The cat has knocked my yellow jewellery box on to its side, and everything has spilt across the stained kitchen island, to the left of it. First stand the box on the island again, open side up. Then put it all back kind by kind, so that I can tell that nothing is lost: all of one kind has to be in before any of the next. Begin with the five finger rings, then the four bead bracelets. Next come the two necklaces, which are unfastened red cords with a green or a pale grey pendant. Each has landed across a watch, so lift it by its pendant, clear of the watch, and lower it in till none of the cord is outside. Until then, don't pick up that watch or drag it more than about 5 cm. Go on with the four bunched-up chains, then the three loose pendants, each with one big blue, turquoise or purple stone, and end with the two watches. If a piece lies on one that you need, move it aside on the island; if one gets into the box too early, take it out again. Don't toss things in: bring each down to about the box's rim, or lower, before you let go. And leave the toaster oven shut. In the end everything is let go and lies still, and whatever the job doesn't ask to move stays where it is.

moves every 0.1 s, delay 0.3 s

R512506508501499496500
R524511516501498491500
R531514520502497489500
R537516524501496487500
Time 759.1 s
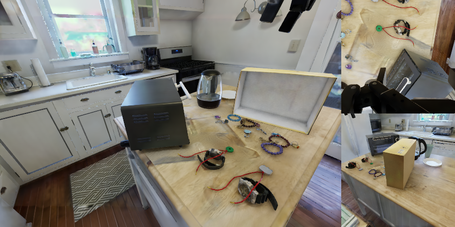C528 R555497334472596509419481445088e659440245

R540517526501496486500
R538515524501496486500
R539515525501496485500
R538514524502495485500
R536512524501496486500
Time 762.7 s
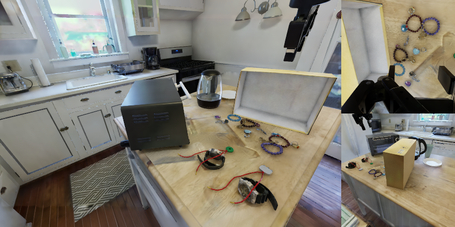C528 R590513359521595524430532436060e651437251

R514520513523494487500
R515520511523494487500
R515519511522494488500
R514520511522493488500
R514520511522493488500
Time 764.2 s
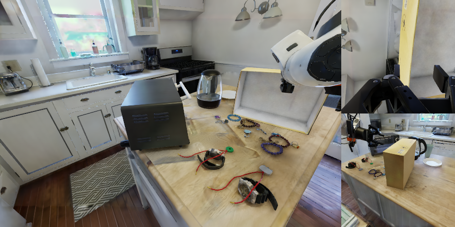C528 R607528381547521586488598483052e634436256

R515517530505497498500
R513513528503499501500
R511512524
R509511519500499503500
R506510512499499503500
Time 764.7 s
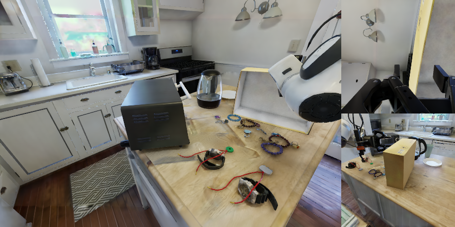C528 R613530392543499590502600500052e629436273

R506510509499499503500
R505510506499499503500
R505510506499499503500
R505511506498499503500
R504511504498499503500
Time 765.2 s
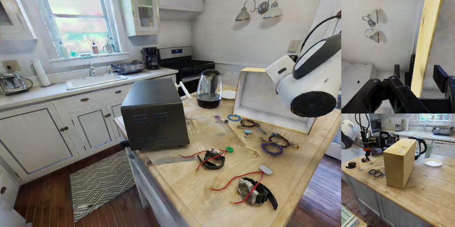C528 R616530399543498590502600501052e630436280

R504511504498499503500
R504511504498499503500
R503511503498498503500
R502512501498498503500
R501512499498498504500
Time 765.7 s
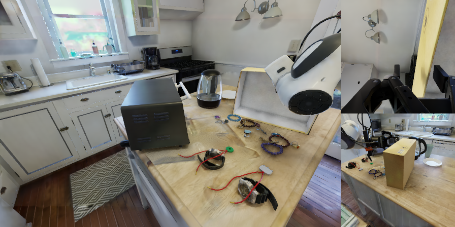C528 R617530402544497590503600502052e630437282

R500512497498499504500
R500512497498499504500
R500512497498499504500
R500511497498499503500
R500507497498499502500
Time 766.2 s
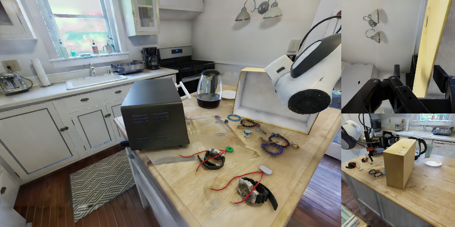C528 R618530404543497590503600502052e630437283

R500504497
R501501497
R501499497
R501498498
R500497498
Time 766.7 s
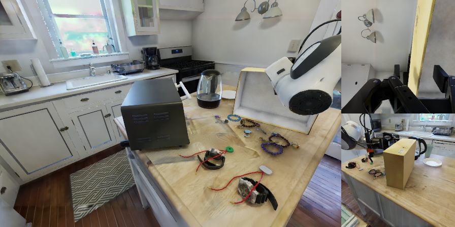C528 R618533403543500590499600500052e630437284

R500497499
R500496499
R500497499
R500498499
hold
hold
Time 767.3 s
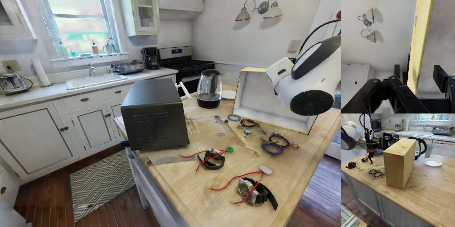C528 R618533403542500591500600500052e630437283

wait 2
R499502500
R499503500
R499503500500500500460
R499503500500500500460
R499503501500500500460
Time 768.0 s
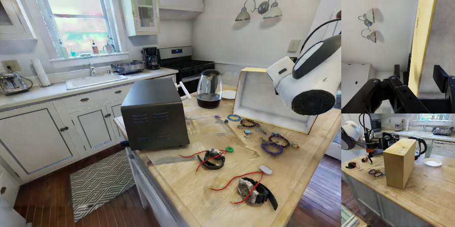C528 R618533403542500591500600500052e630437283

R499502501500500500462
R499502501500500500472
R499502501500500500482
R500502501500500500492
R500502501500500500495
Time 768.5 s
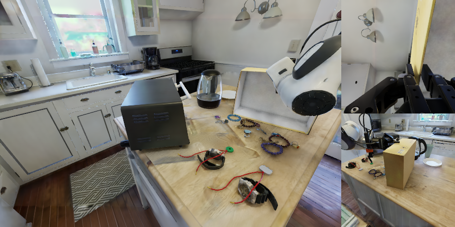C528 R618533402542500591500600500014e630437283

R500502501500500500495
R500502501500500500495
R500502501
R500502501
R500502501
R500502500
R508497510495500504495
R517492520491500508495
R526489529486501512495
R532487534482500514495
R529488530483500513495
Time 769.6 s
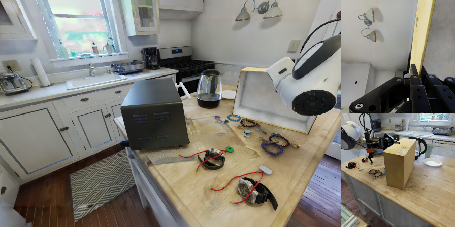C528 R618533404542501591499600499005e631437282

R530491530483500513495
R529494531482500514495
R523495524485500511495
R523498525483500512495
R522501528482500514495
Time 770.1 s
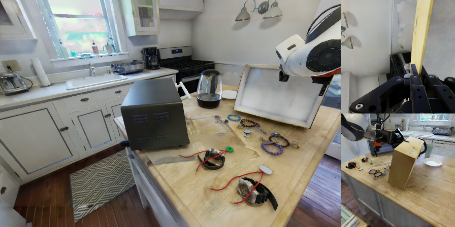C528 R630530417539527588480596479005e636436278

R523506532479499516495
R524510535478499518495
R521516535478498519495
R516519534480497518495
R507515526486496514495
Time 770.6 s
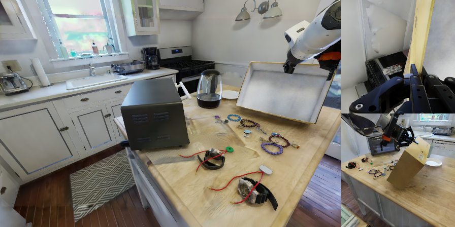C528 R639531424535551579464585461005e639436282

R503517523488496513495
R497514516491495511495
R496518516489495512495
R495516513491495510495
R498523516488496513495
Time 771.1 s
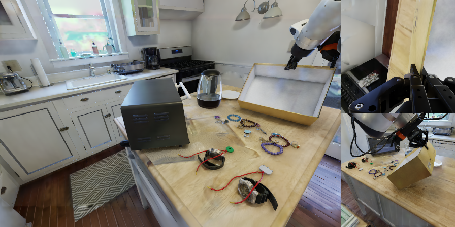C528 R649537434524572565449566445005e644439294

R502527520485496515495
R501519518489497512495
R503518522489496513495
R505519524488497514495
R502515521489497512495
